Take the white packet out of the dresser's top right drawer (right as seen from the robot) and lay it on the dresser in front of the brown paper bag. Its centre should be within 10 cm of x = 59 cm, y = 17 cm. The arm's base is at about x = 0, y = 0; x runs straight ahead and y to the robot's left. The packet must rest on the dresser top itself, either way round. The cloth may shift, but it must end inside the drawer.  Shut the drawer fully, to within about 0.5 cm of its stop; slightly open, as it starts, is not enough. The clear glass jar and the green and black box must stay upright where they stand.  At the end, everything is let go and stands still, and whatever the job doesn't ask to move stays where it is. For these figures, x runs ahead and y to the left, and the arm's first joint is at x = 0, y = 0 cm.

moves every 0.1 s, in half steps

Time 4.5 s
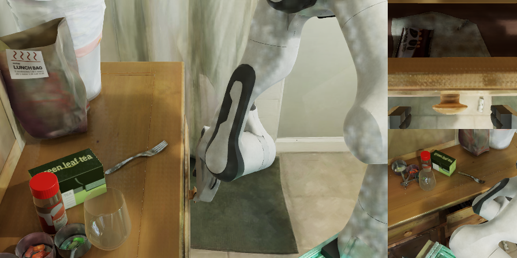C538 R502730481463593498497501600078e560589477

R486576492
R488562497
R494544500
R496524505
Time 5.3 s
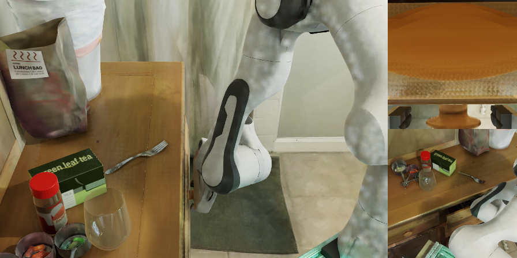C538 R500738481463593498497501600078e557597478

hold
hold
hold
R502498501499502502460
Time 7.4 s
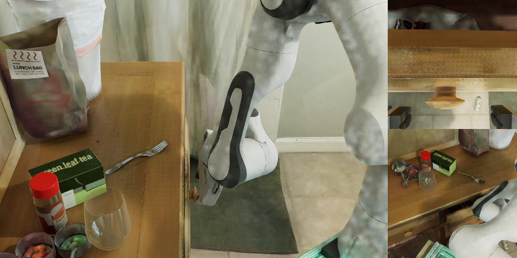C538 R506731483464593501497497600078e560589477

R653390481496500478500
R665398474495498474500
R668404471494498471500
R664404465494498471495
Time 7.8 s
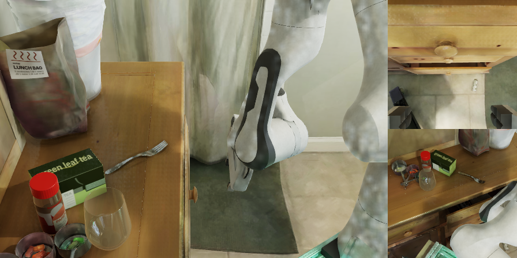C538 R527719483474597501499498600076e568573471

R659404460494496469495
R602418440496496472480
R547434422497496474484
R489452407496496476473
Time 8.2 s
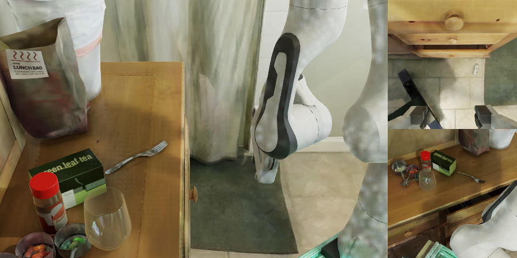C538 R541710477486599500498499600045e569560461

R451468401498498479489
R436478403497500481472
R435482407497502482489
R444486418497504482475
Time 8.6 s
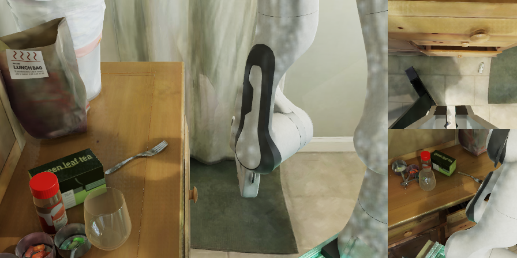C538 R529709463494600500495500600005e556557448

R449486430499504483491
R469488456499504487500
R488488478498506491500
R504490493497506495500
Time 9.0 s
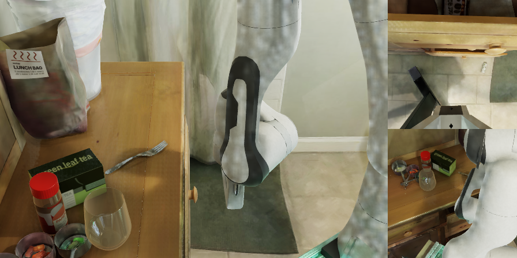C538 R522708456498600501495499600000e549556438

R516492502495506495500
R516492502495506495500
R513492499495504495500
R509492498
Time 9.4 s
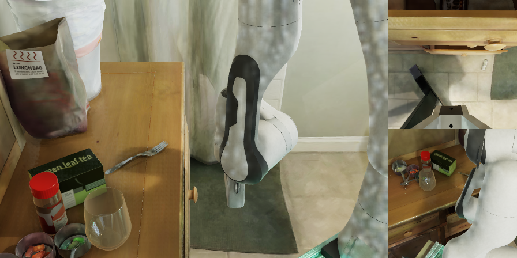C538 R524708457500600500496500600000e549555438

R505492497
R503494497
R503498497
R504500495
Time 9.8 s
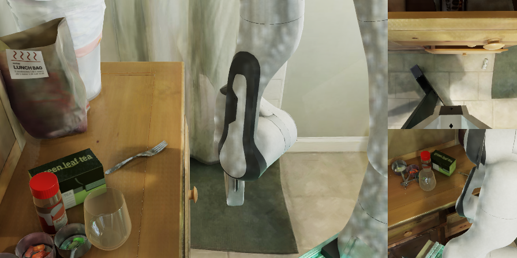C538 R524707457501600499497501600000e550554437

R505502495
R504502495
R503500497
hold
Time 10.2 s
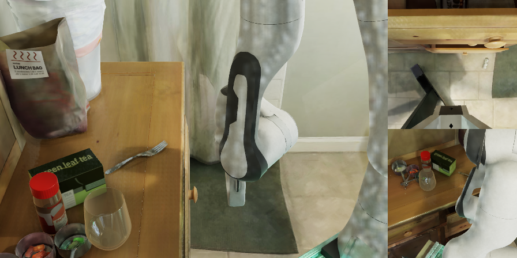C538 R525707456501600499497501600000e550554437

hold
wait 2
R481514522501500511514
R467530543500500521514
R451550569500500531532
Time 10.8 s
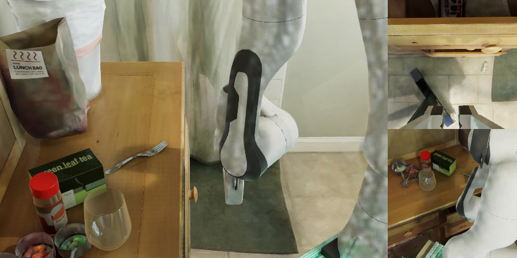C538 R522707458495600500498500600018e552556441

R439574589498498535519
R431592597497498539530
R423602597497498541518
R417612587497498541525
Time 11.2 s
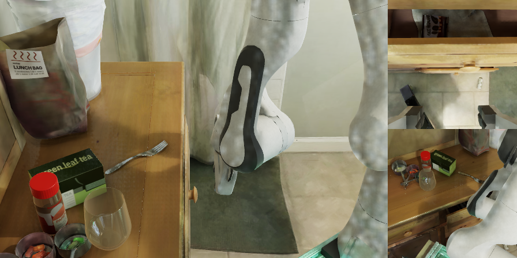C538 R515713472478597500498500600055e557566460

R416618578497498539513
R423622553498498529511
R431622532498498520500
R440616512499498512500
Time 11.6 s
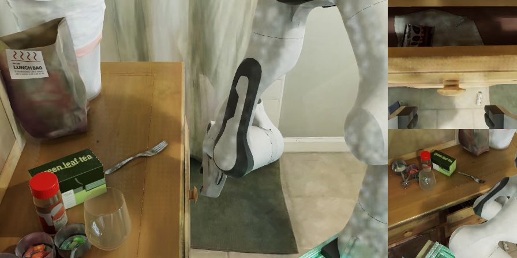C538 R506726481466594499499500600066e560583474

R446608501500496508500
R461582499500496506500
R473560499501496504500
R485542500
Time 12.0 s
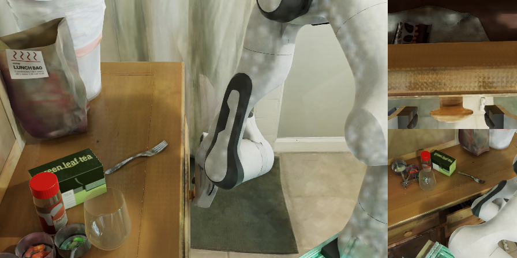C538 R501734481464593498499501600066e557593477

R491532502
R492526500
R494526498
R497526497
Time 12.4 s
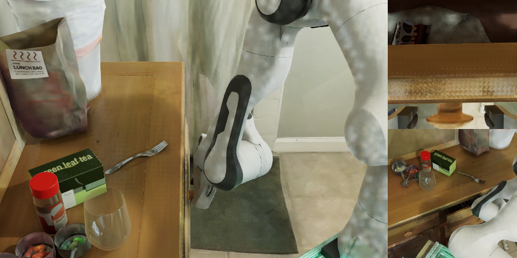C538 R500735481463593498498501600066e557595477

R499522498
R500514500
R499504502
hold
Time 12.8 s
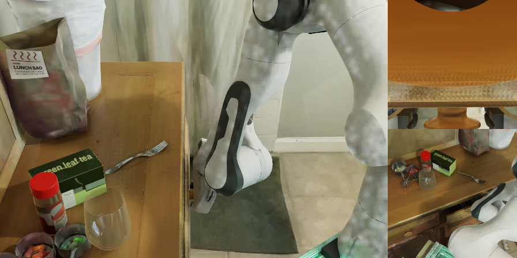C538 R500738481463593498497501600066e556598478

R501494502
R501494502
R501494502
R500494500
R500494500
R500494500
R500494500
R500494500
R500494500
R500494500
R500494500
R501494498
R501496498
R501496496
